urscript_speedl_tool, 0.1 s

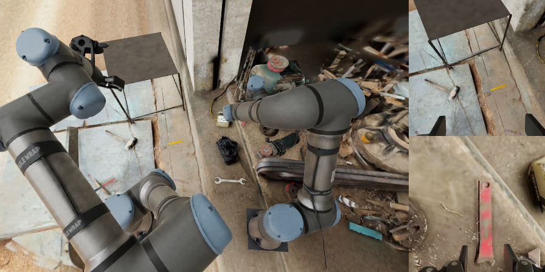R 280 1002 750, 11 97 21, -87 0 49, 45. L -324 558 512, 3 89 46, 100 -1 -6, 87. Camera 1073, 1 87 50, 100 -2 0

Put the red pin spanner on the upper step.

speedl(in_tool([0.035, 0.002, 0.031, 0.01, 0.35, 0.00]), a=5) # right
rq_move(127) # right
speedl(in_tool([0.000, 0.000, 0.000, 0.00, 0.00, 0.00]), a=5) # left
rq_move(2) # left
